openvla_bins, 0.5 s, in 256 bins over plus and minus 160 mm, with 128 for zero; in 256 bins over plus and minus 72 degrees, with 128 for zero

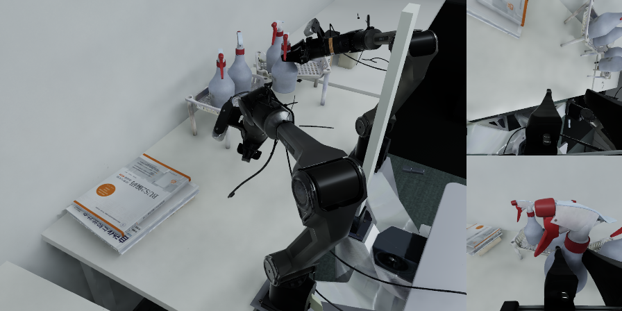R 174 -328 1321, -90 8 43, 30 -60 74, 35. L 52 -33 998, -1 31 95, 36 -89 29, 60. Camera 834, 0 -79 -62

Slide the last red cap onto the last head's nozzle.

175 77 175 128 155 149 0 128 128 128 128 128 128 157
